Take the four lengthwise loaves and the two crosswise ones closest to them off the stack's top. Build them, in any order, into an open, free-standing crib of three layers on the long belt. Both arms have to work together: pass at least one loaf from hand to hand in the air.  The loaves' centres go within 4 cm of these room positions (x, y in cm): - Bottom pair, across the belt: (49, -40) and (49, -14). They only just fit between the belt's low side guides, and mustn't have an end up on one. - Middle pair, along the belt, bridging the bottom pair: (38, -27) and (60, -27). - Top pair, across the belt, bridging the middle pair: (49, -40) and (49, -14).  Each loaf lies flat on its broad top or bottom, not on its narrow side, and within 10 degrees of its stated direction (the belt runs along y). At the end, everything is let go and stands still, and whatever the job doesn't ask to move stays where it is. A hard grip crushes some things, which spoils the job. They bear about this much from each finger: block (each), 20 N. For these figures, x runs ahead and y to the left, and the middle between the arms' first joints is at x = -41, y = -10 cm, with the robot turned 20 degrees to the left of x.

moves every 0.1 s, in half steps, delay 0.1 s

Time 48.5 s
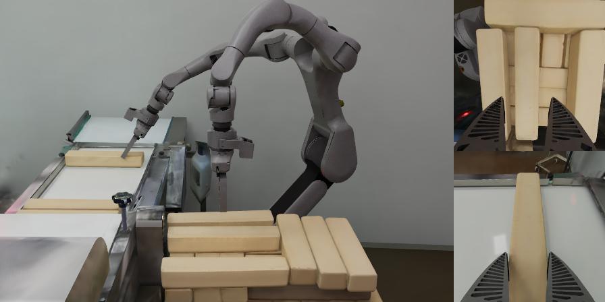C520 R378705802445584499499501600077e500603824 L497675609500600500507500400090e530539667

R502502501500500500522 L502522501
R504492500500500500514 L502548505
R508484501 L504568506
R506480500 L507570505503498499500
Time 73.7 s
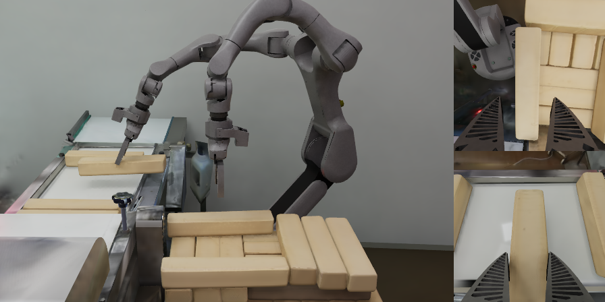C520 R386690741459591499499501600075e483591793 L494675636499600500511500401097e534533681

R502550501501500492500
R503542503502500494500
R506534502
R503520503
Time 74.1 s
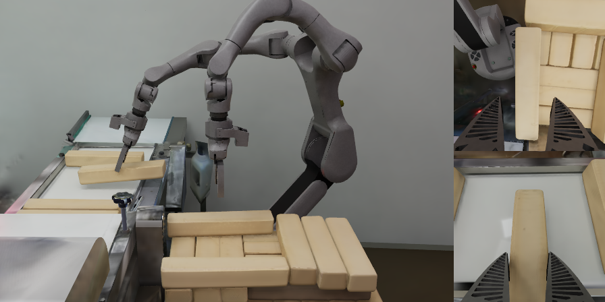C520 R386698741463593499499501600075e484595785 L494675636499600500511500401097e534533681

R502510505
R502506505502498501524
R502506505502498501524
R499504508502500501515
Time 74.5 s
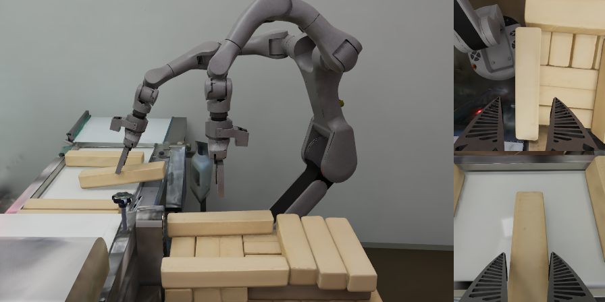C520 R387699740463593499498501600090e484596784 L494675636499600500511500401097e534533681

R498504510
R500504504
R499504502
hold
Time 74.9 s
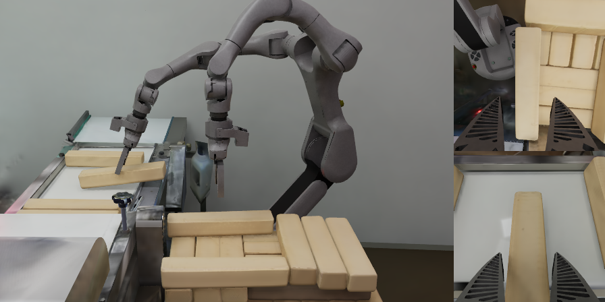C520 R386699741463593499499500600098e484596784 L494675636499600500511500401097e534533681

R506502500
R511502500
R522496504
R535492503
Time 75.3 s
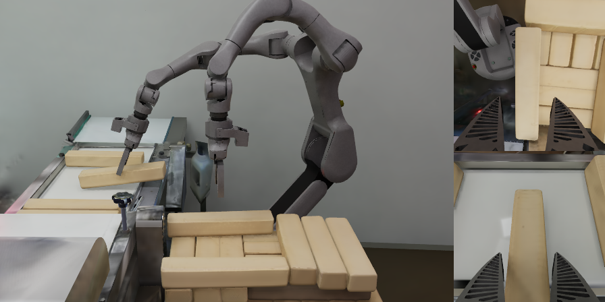C520 R388700741463593500498500600098e484596787 L494675636499600500511500401097e534533681

R552490503499502504500
R559488503
R547490505499500504500
R536492505
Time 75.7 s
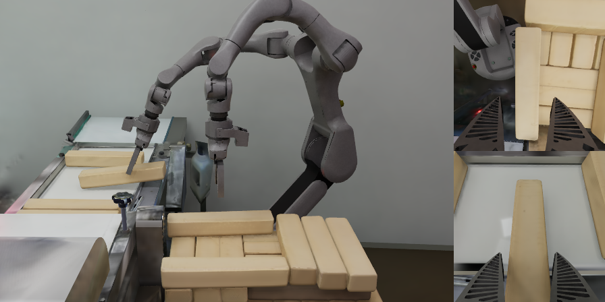C520 R399699741461592499498500600098e485593800 L494675636499600500511500401097e534533681

R532492506
R528492504499502502500
R522494504
R518496505
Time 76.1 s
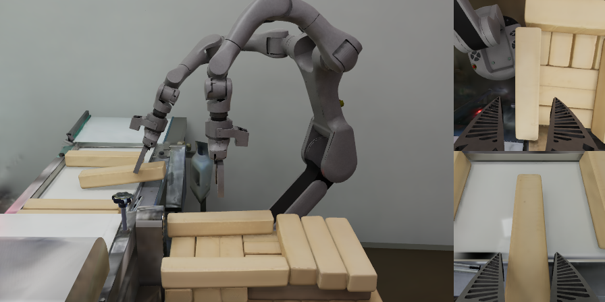C520 R406698741460592499498500600098e487591806 L494675636499600500511500401097e534533681

R513494505501500503500e500478511
R507496505e498474506
R501486492
R505490491
